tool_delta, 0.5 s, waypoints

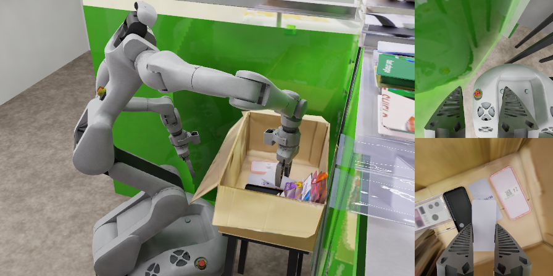R 299 1036 1225, 0 100 0, 59 0 81, 64. L -85 1295 1616, 25 97 6, 24 0 -97, 119. Base. Camera 1037, 0 56 83, 100 0 0

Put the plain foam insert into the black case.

R522466499502510482498 L500500500500500500500 B500500500
